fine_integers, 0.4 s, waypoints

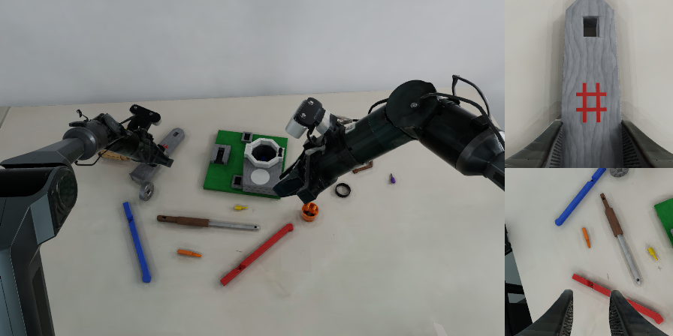R 283 -41 248, 2 68 -73, 83 -42 -36, 28. L 526 244 18, 39 -25 -88, -54 -84 0, 40. Camera -2 27 714, 56 -3 -83, -5 -100 0
28279,-4138,24840,-21638,-11468,-4815,2815,52570,24412,1755,28049,-8173,6972,4026

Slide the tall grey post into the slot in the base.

28276,-4150,24823,-21618,-11479,-4805,2860,52026,24055,7812,29047,-10263,8696,2774
